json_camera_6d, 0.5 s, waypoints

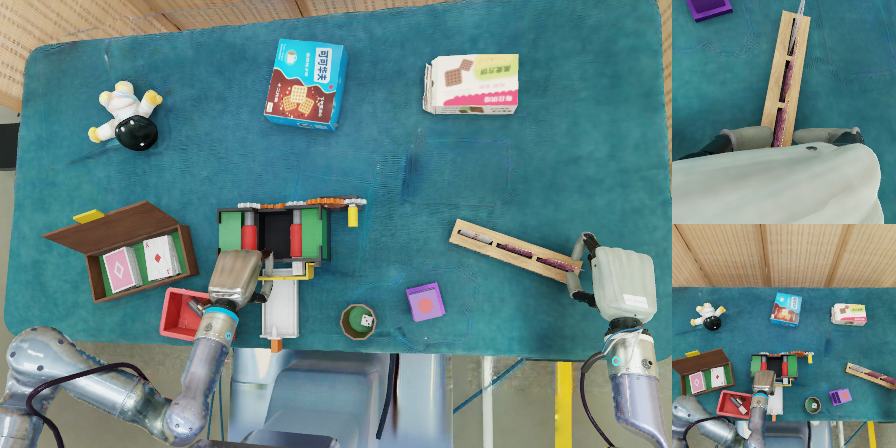R 392 69 743, -31 -12 94, 17 -98 -7, 17, tips -4 98 109, -20 125 138, -25 92 89, -46 87 89, -60 89 72. L -126 104 869, 73 17 66, 3 -98 21, 3, tips 20 96 103, 47 115 128, 43 85 81, 56 87 66, 71 88 55. Camera 906, -19 -10 -98
{"right": {"position": [0.392, 0.069, 0.743], "rotation": [-0.935, -0.137, -0.328, 0.168, -0.983, -0.069], "gripper": 0.017, "thumb": [-0.004, 0.098, 0.109], "index": [-0.020, 0.125, 0.138], "middle": [-0.025, 0.092, 0.089], "ring": [-0.046, 0.087, 0.089], "little": [-0.060, 0.089, 0.072]}, "left": {"position": [-0.126, 0.104, 0.869], "rotation": [-0.685, 0.135, 0.716, 0.032, -0.976, 0.215], "gripper": 0.003, "thumb": [0.020, 0.096, 0.103], "index": [0.047, 0.115, 0.128], "middle": [0.043, 0.085, 0.081], "ring": [0.056, 0.087, 0.066], "little": [0.071, 0.088, 0.055]}}

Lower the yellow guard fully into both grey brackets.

{"right": {"position": [0.392, 0.070, 0.743], "rotation": [-0.935, -0.126, -0.331, 0.160, -0.984, -0.078], "gripper": 0.015, "thumb": [-0.004, 0.098, 0.110], "index": [-0.020, 0.125, 0.138], "middle": [-0.025, 0.092, 0.089], "ring": [-0.046, 0.087, 0.089], "little": [-0.060, 0.089, 0.072]}, "left": {"position": [-0.125, 0.105, 0.869], "rotation": [-0.687, 0.132, 0.715, 0.027, -0.978, 0.207], "gripper": 0.027, "thumb": [0.023, 0.096, 0.108], "index": [0.048, 0.125, 0.132], "middle": [0.043, 0.085, 0.081], "ring": [0.056, 0.087, 0.066], "little": [0.071, 0.088, 0.055]}}
